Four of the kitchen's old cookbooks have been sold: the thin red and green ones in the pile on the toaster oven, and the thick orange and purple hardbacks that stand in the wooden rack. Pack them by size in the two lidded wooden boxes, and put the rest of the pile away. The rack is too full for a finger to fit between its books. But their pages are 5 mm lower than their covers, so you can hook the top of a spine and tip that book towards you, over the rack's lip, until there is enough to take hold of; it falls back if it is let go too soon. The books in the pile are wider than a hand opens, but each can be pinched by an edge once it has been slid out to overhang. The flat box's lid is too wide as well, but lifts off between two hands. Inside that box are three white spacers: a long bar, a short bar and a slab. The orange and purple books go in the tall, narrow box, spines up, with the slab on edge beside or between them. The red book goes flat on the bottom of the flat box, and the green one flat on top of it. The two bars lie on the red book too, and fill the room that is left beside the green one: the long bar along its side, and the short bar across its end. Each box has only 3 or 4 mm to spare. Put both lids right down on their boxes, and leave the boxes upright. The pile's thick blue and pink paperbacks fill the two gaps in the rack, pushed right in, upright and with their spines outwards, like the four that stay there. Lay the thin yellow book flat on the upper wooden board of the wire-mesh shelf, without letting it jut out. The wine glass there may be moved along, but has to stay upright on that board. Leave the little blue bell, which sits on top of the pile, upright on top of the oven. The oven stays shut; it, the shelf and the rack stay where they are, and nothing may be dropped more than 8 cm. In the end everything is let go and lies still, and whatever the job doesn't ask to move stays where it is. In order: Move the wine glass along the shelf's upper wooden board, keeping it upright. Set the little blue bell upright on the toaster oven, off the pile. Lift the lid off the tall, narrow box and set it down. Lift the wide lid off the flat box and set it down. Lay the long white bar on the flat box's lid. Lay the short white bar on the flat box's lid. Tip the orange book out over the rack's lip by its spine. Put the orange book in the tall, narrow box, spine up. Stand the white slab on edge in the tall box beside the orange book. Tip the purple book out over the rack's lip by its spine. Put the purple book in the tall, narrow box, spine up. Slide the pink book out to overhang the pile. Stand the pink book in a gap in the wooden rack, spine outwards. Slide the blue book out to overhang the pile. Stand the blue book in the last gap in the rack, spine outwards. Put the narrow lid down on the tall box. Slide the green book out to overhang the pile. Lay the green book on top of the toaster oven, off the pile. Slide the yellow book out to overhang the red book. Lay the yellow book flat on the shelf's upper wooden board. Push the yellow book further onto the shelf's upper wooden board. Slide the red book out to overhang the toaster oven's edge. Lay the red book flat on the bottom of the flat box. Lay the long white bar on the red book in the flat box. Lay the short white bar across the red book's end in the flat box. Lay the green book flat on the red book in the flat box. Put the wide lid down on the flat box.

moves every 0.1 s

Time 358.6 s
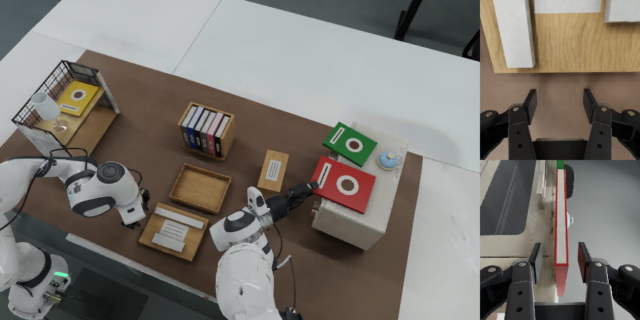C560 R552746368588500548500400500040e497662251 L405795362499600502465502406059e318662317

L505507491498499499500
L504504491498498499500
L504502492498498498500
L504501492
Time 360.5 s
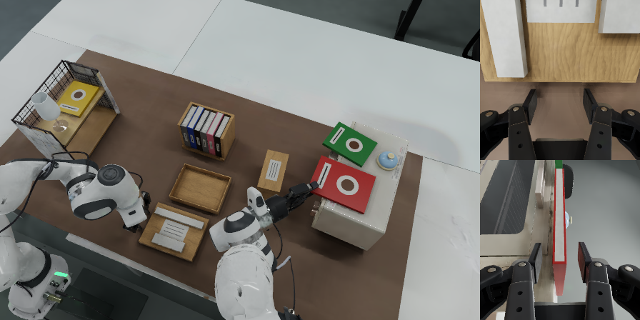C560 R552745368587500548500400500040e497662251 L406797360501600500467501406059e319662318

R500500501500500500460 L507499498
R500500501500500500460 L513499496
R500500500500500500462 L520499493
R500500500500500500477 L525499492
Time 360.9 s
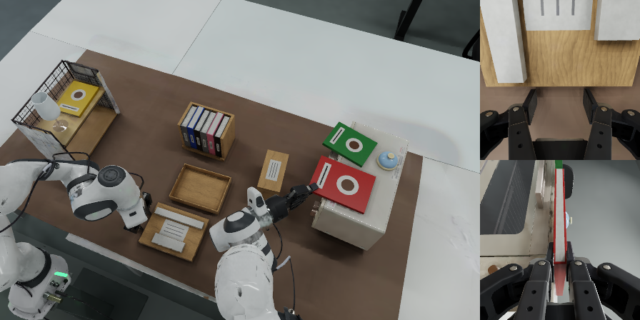C560 R551745368587500548500400500013e497662251 L408796359501600501466501406059e319662318

R500500500500500500486 L528501492
R500500500500500500487 L530502492
R500500500500500500487 L530503491
L531503491
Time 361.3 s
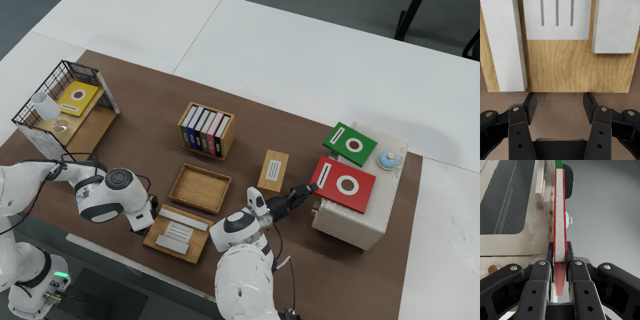C560 R551745368587500548500400500013e497662251 L414796356502600501465501406059e323662320

L524503494
L523502495
L521502496
L520501496
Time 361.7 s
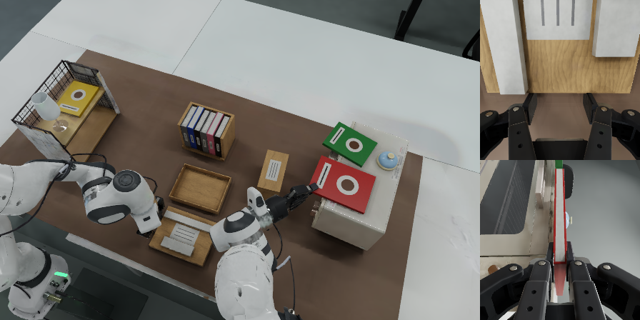C560 R551745368587500548500400500013e497662251 L419796355502600500465501406059e327662321

L516501496
L515501496
L514501497
L515500497
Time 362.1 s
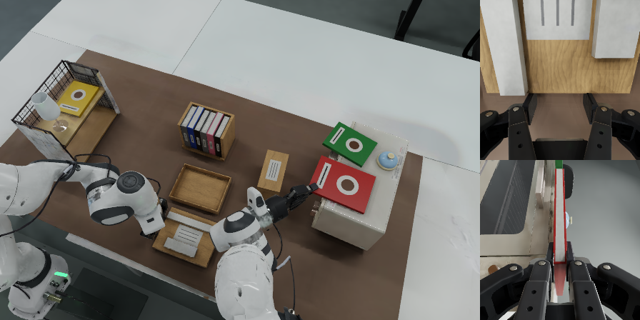C560 R551745368587500548500400500013e497662251 L422796353502600500465501406059e329662322

L515500497
L515500497
L512501498
L509501499500499503500
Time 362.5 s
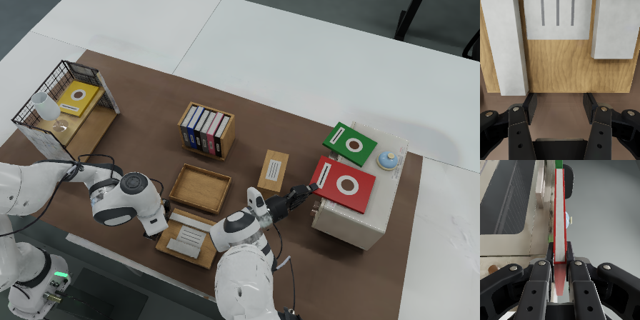C560 R551745368587500549500400500013e497662251 L424796352503600500465501406059e330663323

L507501500501499503500
L505501501501499503500
L505500501501499503500
L504500501501499503500
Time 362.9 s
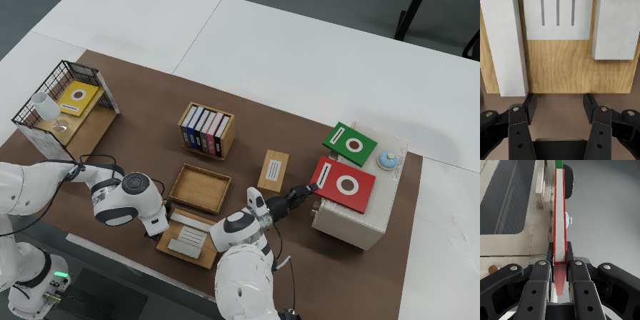C560 R551745368587500549500400500013e497662251 L425797352502600499466500406059e331663323

L504500501
L503501502
L501501502
L499501503
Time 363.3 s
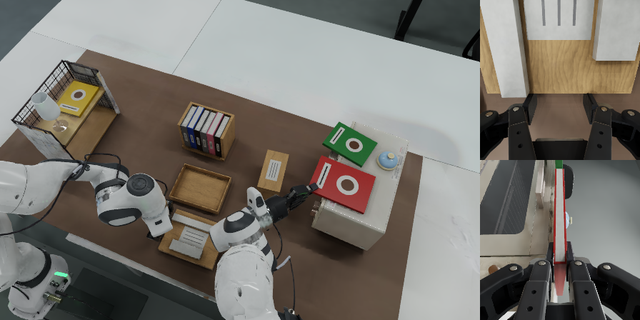C560 R551745368587500549500400500013e497662251 L426797352500600500466500406059e333663324

L498500503
L498499502
L498499502
L498499501
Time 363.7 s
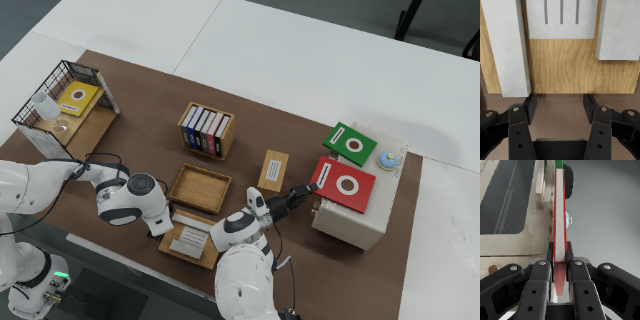C560 R551745368587500549500400500013e497662251 L426797353500600500466500406059e333663324

L498499501
L498499500
L498499500
L498499500
R495492502 L493485502
R490483504 L488470504
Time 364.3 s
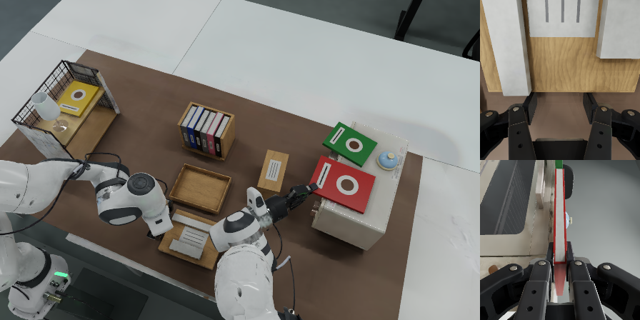C560 R551745368587500549500400500013e497662250 L426796353499600500467500406059e332663323

R479478506498500500490 L481459509
R470475507496500501490 L476452513
R470477506494500500490 L476457513499502499500
R464480506492500500490 L473461515498502499500
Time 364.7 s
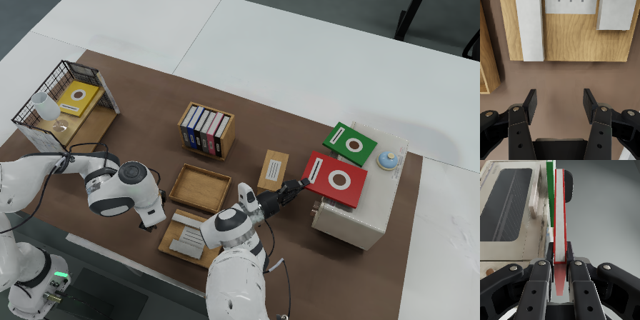C560 R543740370586501550501400502013e495662246 L420785357498600502467501406059e323662319

R460484506491500500490 L471467515497502499500
R455486508489500501490 L470469516496502499500
R464489507491500501490 L476477511496502498500
R464490508491500501490 L476476511496503498500
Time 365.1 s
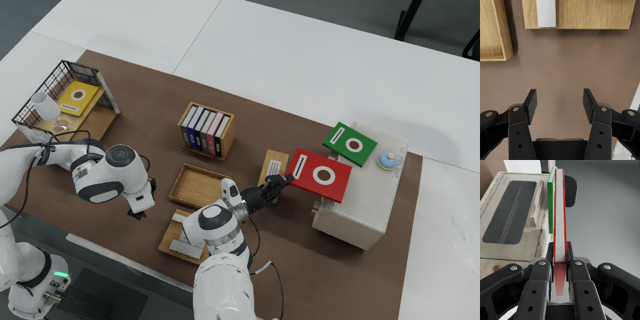C560 R531737372586506552501400509013e493662243 L413776364496600501466500406059e315662316

R463491507490500500490 L476475511496503498500
R458491508489500500490 L473472513496503498500
R465492507491500500490 L479476509497502498500
R464494507491501500490 L478473511497503498500
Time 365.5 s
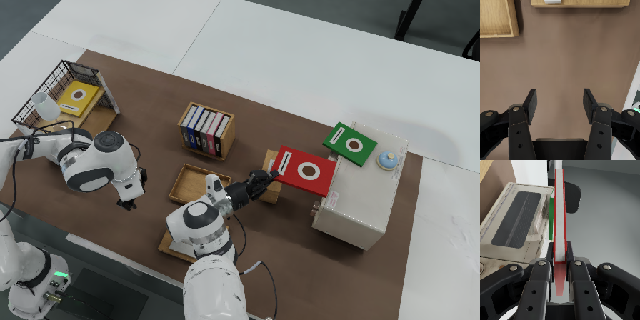C560 R519734373584510553502401516013e492662242 L406770369495600499466498406059e310662313

R463497507491502500490 L477471513497503498500
R457500508490502501490 L474467517497503498500
R467503508491502501490 L480474514498503498500
R465509510491502502490 L479473515498503498500
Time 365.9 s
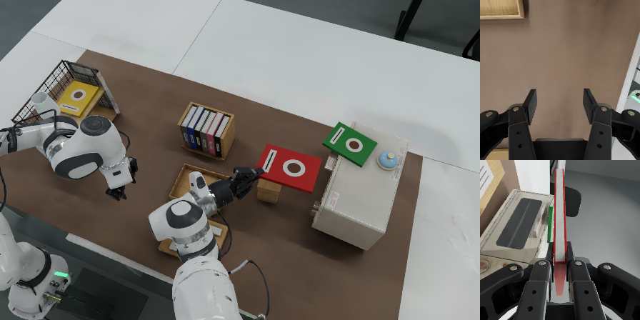C560 R508731374583512554502402520013e492662243 L399762374496600497466496406059e305663311

R465514511491502503490 L477472516499504499500
R459517512491502503490 L474469519498504500500
R467516511492503503490 L480475514498504499500
R466520511492503503490 L480474515499503498500
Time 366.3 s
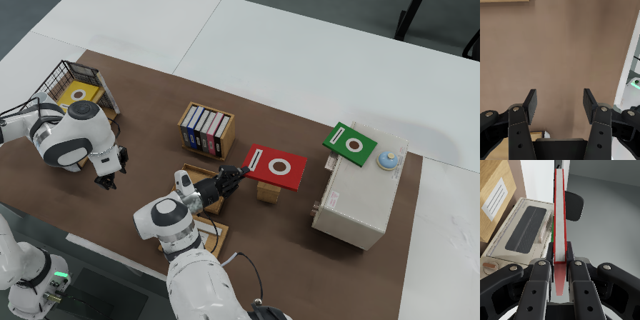C560 R497733376582515555502403523013e493663249 L392754379494600497465495407059e302664309

R464523511493503504490 L478473516499503498500
R459526511493503504490 L474469518499503498500
R468522509494504504490 L480475513499503498500
R467526509495504504490 L480474514499503498500
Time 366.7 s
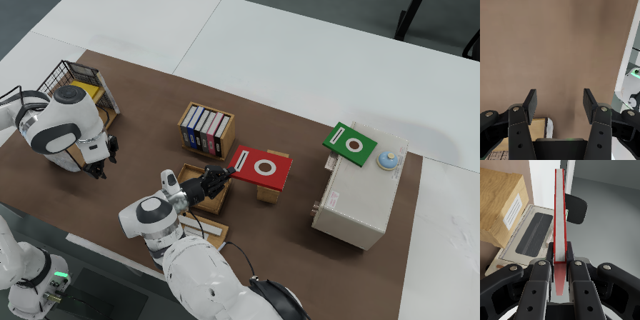C560 R488736377581517555504403525013e495663258 L386748384494600496465495406059e300664308

R467529510497504505490 L480473514500502498500
R462532511498503505490 L477470517500502498500
R468528511498503504490 L481475514500502497500
R467530512498503504490 L480474514500501496500
